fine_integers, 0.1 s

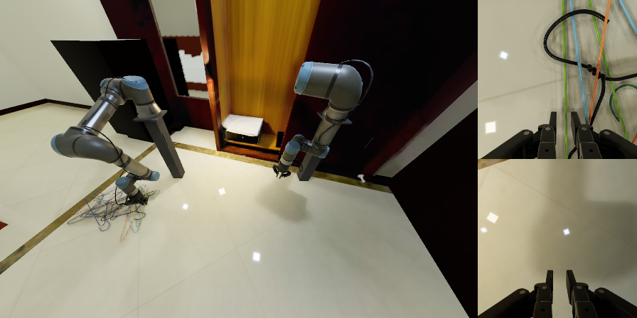R -233 -292 293, 10 4 -99, -51 -85 -8, 20. L -341 805 29, 0 -1 -100, -25 97 -1, 22. Camera -891 -8 1075, 73 2 -68, 3 -100 0
-23263,-29243,29262,-29628,8274,-1400,1985,-34137,80484,2909,-3888,31157,-92,2166

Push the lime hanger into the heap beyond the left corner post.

-23259,-29242,29260,-29638,8262,-1407,2009,-33952,80866,6815,-3873,31167,-88,2241
